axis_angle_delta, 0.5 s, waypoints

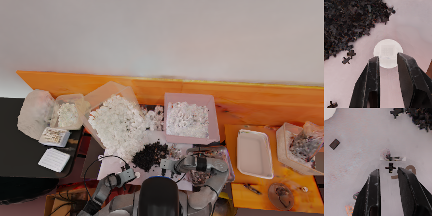R 168 -63 13, 1 22 -97, 98 -17 -2, 16. L 126 141 28, 29 -63 -72, -91 -42 0, 15. Camera 50 12 1004, 45 0 -89, 5 -100 2

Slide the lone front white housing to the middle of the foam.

right position: 0.5 0.2 -0.1; rotation: 0.49 -0.87 0.07 0.8; gripper: 1.5
left position: -0.6 -0.9 -1.0; rotation: -0.11 0.14 -0.98 3.9; gripper: 0.0
